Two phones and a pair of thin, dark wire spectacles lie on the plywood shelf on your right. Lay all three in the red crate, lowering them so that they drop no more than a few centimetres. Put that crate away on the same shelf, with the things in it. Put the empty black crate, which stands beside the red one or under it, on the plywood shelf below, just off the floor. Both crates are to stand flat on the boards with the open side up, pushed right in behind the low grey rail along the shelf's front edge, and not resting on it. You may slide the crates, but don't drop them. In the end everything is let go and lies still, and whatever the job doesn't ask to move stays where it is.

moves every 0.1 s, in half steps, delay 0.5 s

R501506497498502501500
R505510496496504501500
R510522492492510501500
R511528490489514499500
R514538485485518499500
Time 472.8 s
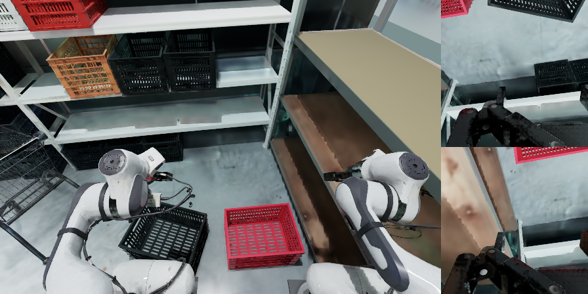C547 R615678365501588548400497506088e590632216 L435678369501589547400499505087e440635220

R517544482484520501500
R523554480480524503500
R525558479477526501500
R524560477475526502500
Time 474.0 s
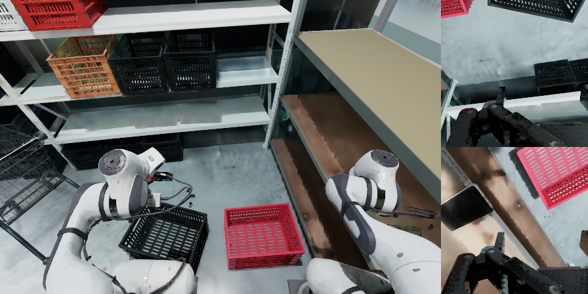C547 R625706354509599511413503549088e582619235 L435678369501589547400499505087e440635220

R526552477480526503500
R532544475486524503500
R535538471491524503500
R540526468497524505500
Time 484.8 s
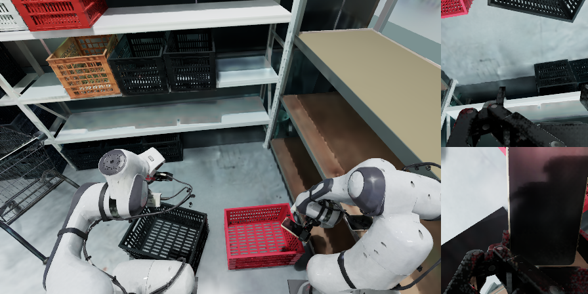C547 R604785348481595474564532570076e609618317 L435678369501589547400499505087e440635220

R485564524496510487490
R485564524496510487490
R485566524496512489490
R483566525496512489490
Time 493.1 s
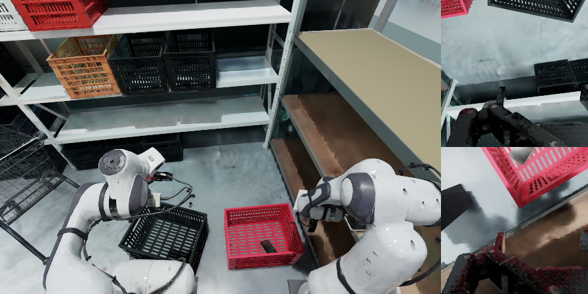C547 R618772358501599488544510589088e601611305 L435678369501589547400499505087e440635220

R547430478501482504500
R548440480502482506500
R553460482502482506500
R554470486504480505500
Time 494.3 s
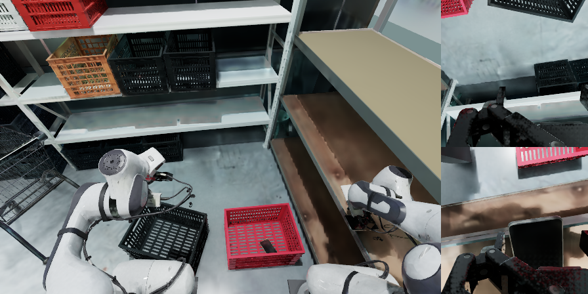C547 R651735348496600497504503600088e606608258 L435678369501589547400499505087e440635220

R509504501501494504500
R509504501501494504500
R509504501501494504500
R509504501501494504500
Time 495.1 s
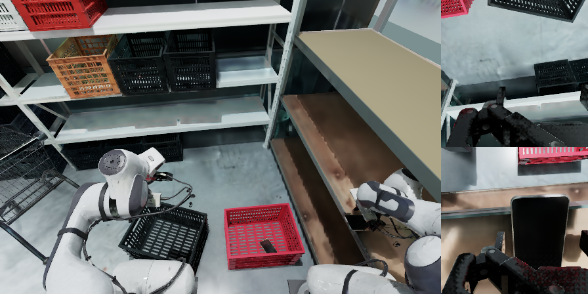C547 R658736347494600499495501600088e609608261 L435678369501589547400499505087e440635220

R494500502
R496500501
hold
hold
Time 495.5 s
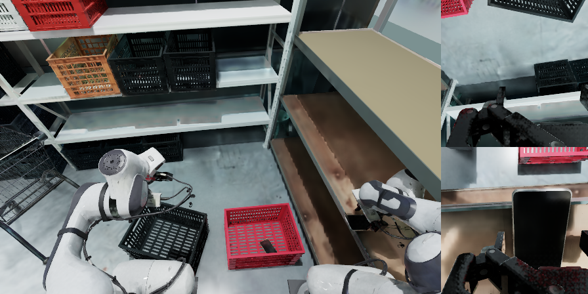C547 R659736347494600499493501600088e609608261 L435678369501589547400499505087e440635220

hold
hold
R500508500501500497500
R499514503
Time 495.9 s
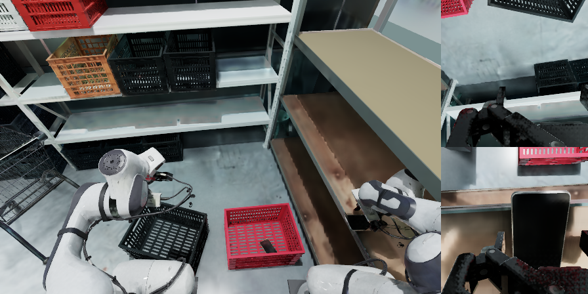C547 R659736347493600499493501600088e609608262 L435678369501589547400499505087e440635220

R501526502502500493500
R503528503499500492500
R503524501499500492500
R501516502
R503514501
R502516499
R503516501
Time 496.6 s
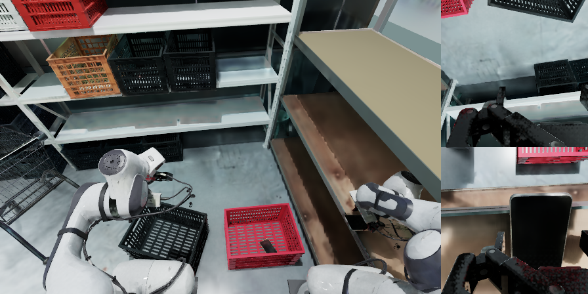C547 R658739348495600500493500600088e609608263 L435678369501589547400499505087e440635220

R501516502
R503514501
R501508502
hold
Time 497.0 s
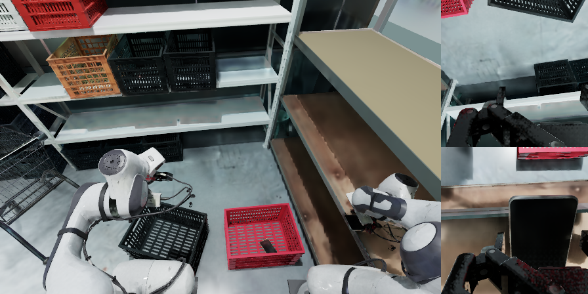C547 R658743348498600500493500600088e610607267 L435678369501589547400499505087e440635220

R500500500500500500465
R500500500500500500465
R500500500500500500467
R500500500500500500477
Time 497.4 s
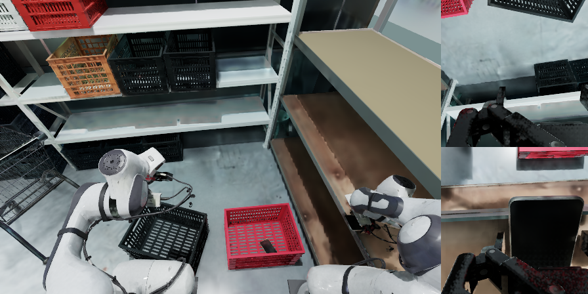C547 R658745348498600500493500600088e610607269 L435678369501589547400499505087e440635220

R500500500500500500478
R500500500500500500478
R500502500500500500478
hold
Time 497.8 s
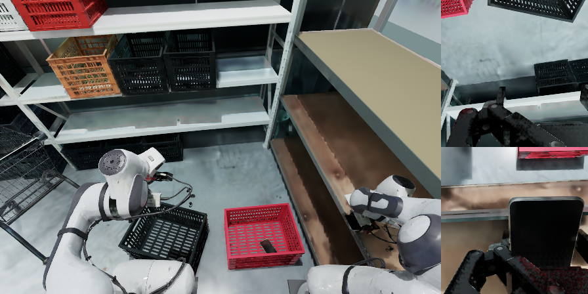C547 R658745348498600500493500600076e610607269 L435678369501589547400499505087e440635220

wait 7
R500496500
R497490499
R494478500
R491466499
R484458501
R475460502
R462464506499498498490
R456468508499496498490
R445474512500496500490
R439480514498496501490
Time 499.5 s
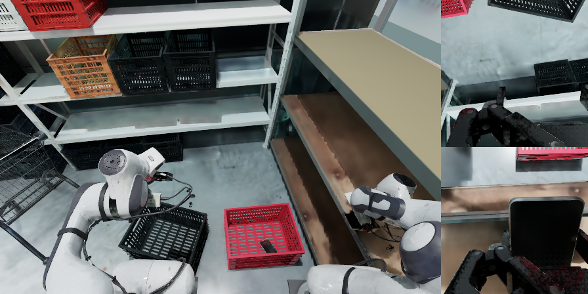C547 R656741348497600500493500600075e609608264 L435678369501589547400499505087e440635220

R434482516498496501490
R434482518499494498490
R434482516500494500490
R436484515500496500490
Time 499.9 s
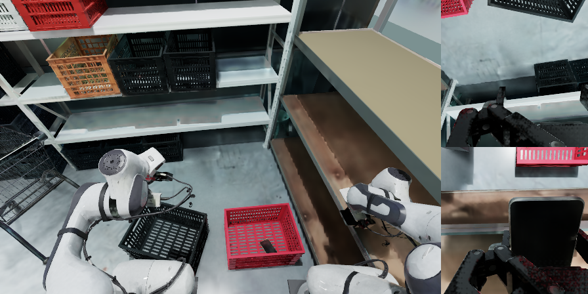C547 R647735350498600500490500599075e607609257 L435678369501589547400499505087e440635220

R442492515498496501490
R446500514497494499490
R452518514497492497490
R459528516497492497490
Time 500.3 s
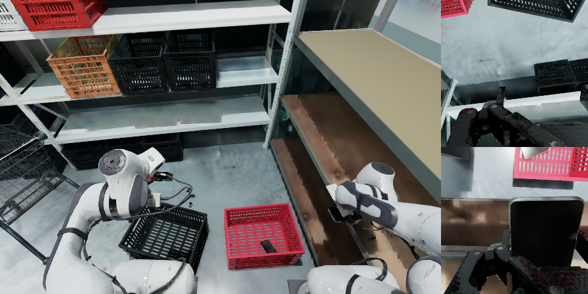C547 R632733354497600499485501599075e607609254 L435678369501589547400499505087e440635220

R465544514497492497490
R471550514497490497490
R472556511496490495490
R473556513494490496490
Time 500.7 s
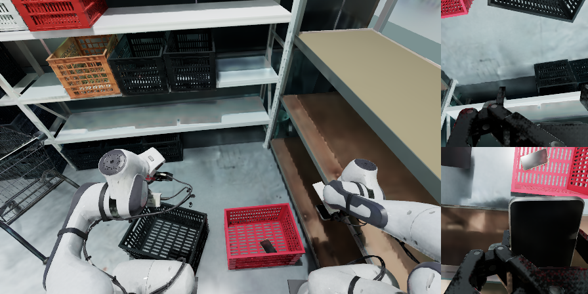C547 R621734357498600497480503598075e607609257 L435678369501589547400499505087e440635220

R473556515495490497490
R473556515495488497490
R473558515497484497490
R473558515497482499490
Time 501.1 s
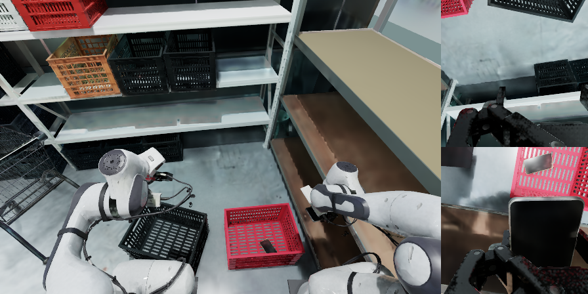C547 R614746358500600493472507596075e605607271 L435678369501589547400499505087e440635220

R477558514496480501490
R480558515497478503490
R480560515497474505490
R479562513497472505490
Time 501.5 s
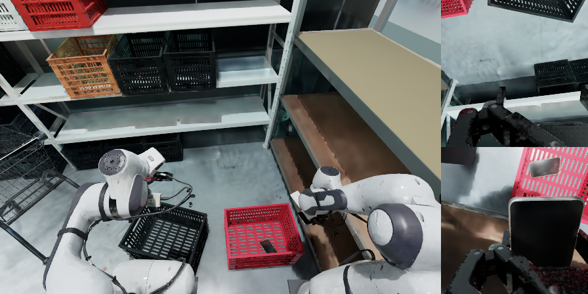C547 R608759360504599489463512592075e601607289 L435678369501589547400499505087e440635220

R482562515496472506490
R480562517496470508490
R482562517496470508490
R482562515498472507490
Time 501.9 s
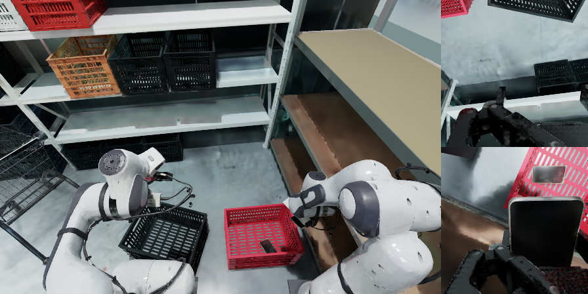C547 R603772362504599487447513584075e595612307 L435678369501589547400499505087e440635220

R479562513497472505490
R480562515498470507490
R482562517496470508490
R482562517496472508490
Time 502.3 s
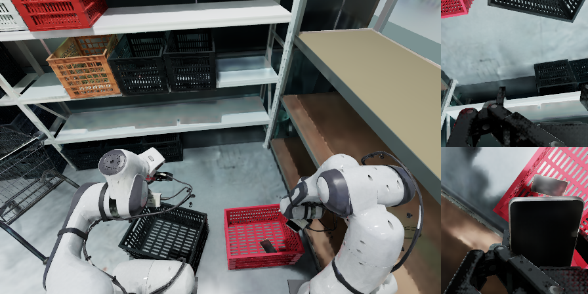C547 R600787363503599484429513569075e591621323 L435678369501589547400499505087e440635220

R482560517497470505490
R478562516497470505490
R480562515497470505490
R483562518497470505490
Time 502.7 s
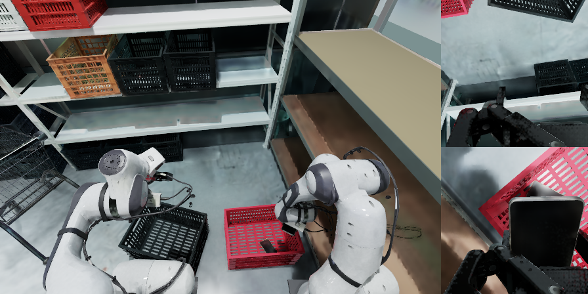C547 R596801364502598482415511551075e590632336 L435678369501589547400499505087e440635220

R485562518497472505490
R482562515497474505490
R482562517497480505490
R484562514497482503490
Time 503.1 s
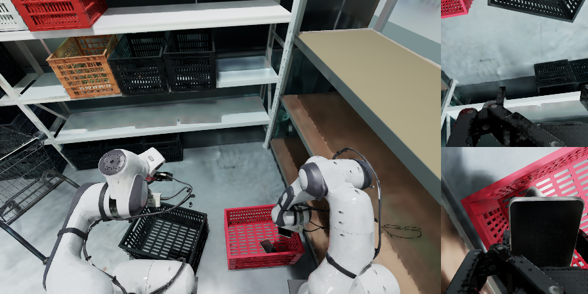C547 R592815366503598479405509530075e591644346 L435678369501589547400499505087e440635220

R485562513499486503490
R485564511501492502490
R485564511500494500490
R487564511
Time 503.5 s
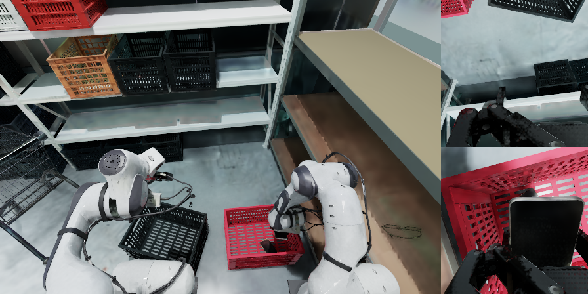C547 R588829367503597478401506512075e590658352 L435678369501589547400499505087e440635220

R485562513500496500490
R487562511
R487564511
R487564511502498499490
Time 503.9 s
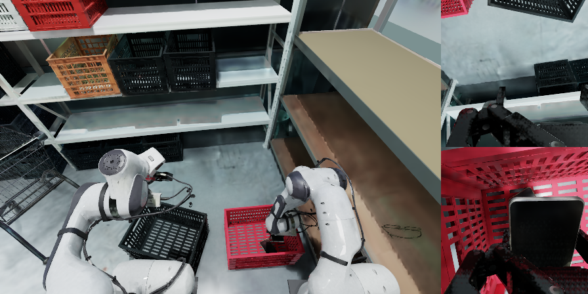C547 R586843367503597477400504504075e588672356 L435678369501589547400499505087e440635220

R487564513
R487564513
R492566513
R491566511
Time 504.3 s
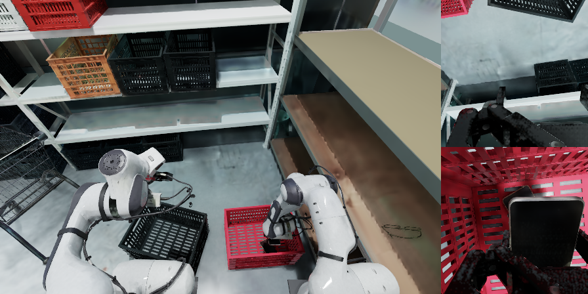C547 R583858367504597476400504502075e586686357 L435678369501589547400499505087e440635220

R491560511
R492550513
R494532515
R494524513
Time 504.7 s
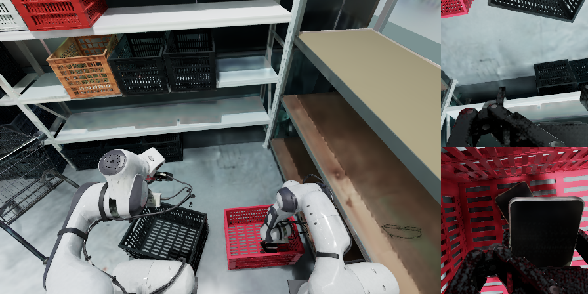C547 R581872367504597477400504502075e585701356 L435678369501589547400499505087e440635220

R495520510
R495522510
R496518512
R496506514
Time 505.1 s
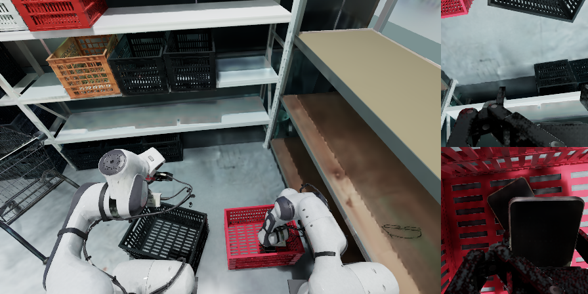C547 R580884367504597477400504502075e585712353 L435678369501589547400499505087e440635220

R498504511
R497506509
R497512509
R498512511
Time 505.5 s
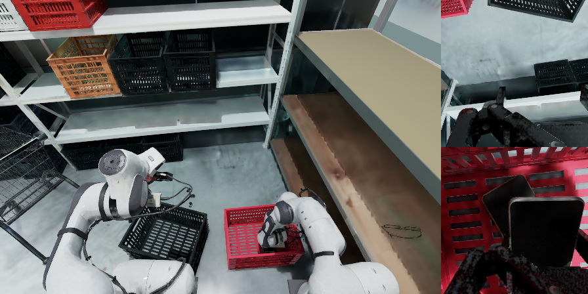C547 R580889367504597477400504502075e585718352 L435678369501589547400499505087e440635220

R498508513
R498500511e491502497
R498496511e489496499
R498494511500498500514
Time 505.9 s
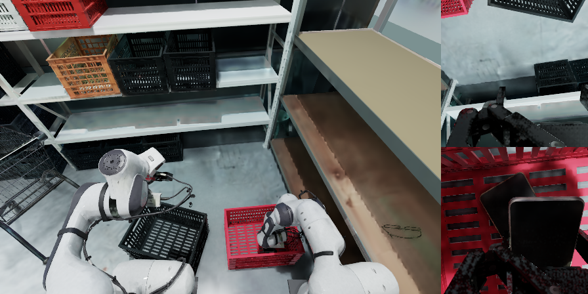C547 R580891367504597477400504502075e586720350 L435678369501589547400499505087e440635220

R498494511500498500513
R501494510500500500513
R499494511500500500507
R498496507
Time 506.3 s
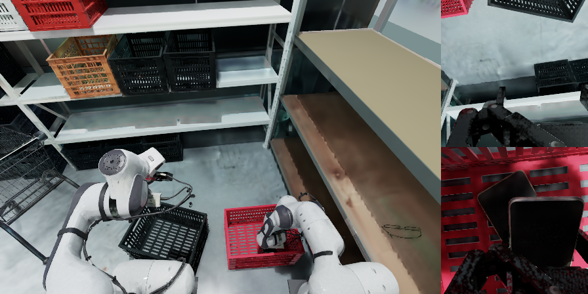C547 R580893367504597477400504502075e585722349 L435678369501589547400499505087e440635220

R499498503
hold
hold
hold
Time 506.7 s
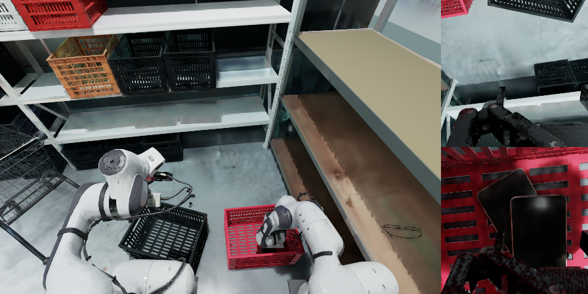C547 R580893368504597477400504501088e585722349 L435678369501589547400499505087e440635220

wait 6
R500492500
R502482499
R504466499
R506456498
R509440497
R511430496
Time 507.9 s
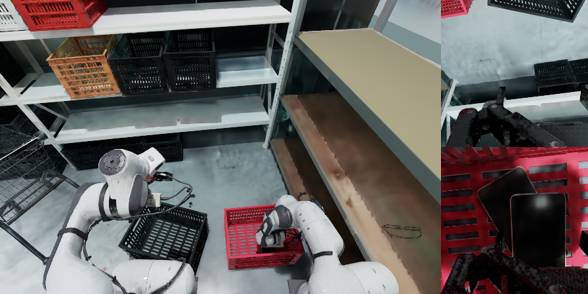C547 R579892369504597477400504501088e585720350 L435678369501589547400499505087e440635220

R513414496
R515404495
R517396494
R516396492
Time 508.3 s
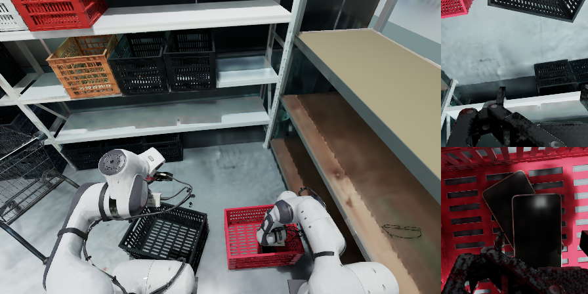C547 R580883369504597477400504501088e585711353 L435678369501589547400499505087e440635220

R515398495
R518400496501500497500
R521400499505504496500
R525402500509506495500
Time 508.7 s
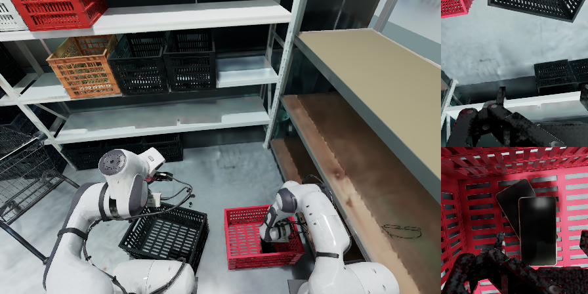C547 R583864368504597477400504501088e586693357 L435678369501589547400499505087e440635220

R529408505513508496500
R535412509516512492500
R541416514520516491500
R541416516523518488500
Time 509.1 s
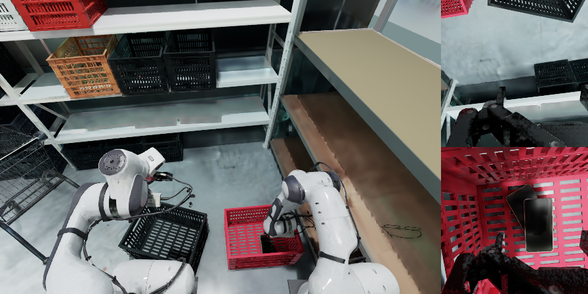C547 R586842368504598478400505503088e587672356 L435678369501589547400499505087e440635220

R544418519528520489500
R549420519529520486500
R551422521529520486500
R549422521529522486500
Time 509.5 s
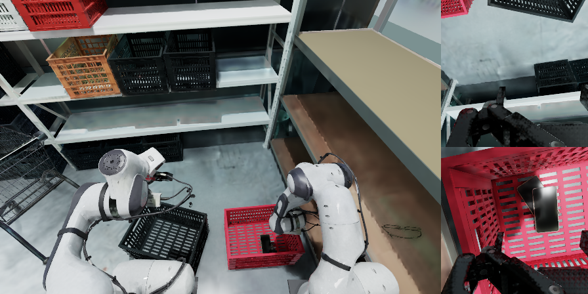C547 R592826370506599488401508511088e586656351 L435678369501589547400499505087e440635220

R548420522525524487500
R549420521523524488500
R544420525518526490500
R542420524513526489500
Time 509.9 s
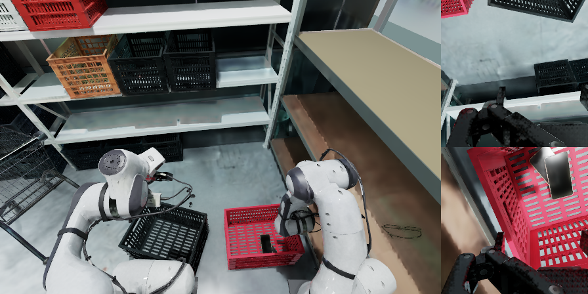C547 R604807375515598509405512530088e580642342 L435678369501589547400499505087e440635220

R540420525508530491500
R536420526506532492500
R534420525500534494500
R532418527496536495500
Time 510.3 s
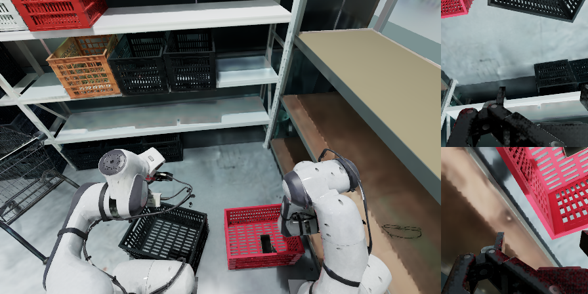C547 R614790380526594522414512549088e573634333 L435678369501589547400499505087e440635220

R530418528492538496500
R535418528492538496500
R535418528492536496500
R533416529493536498500
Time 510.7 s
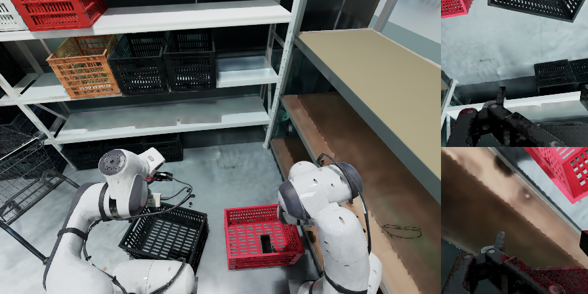C547 R622774385536592518429514569088e564627321 L435678369501589547400499505087e440635220

R532418527493536498500
R530420528491536497500
R530430520493532498500
R532438513495528497500
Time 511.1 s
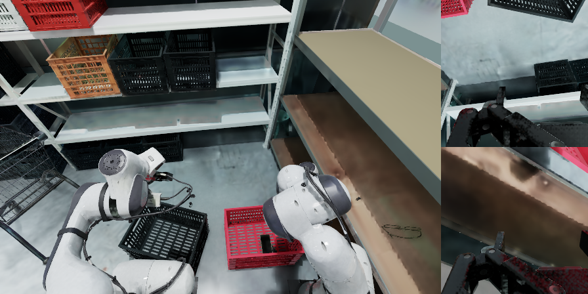C547 R629757390540592503451519585088e553628312 L435678369501589547400499505087e440635220

R537452498499524498500
R537460492499520498500
R536472482502516499500
R538480475504512499500
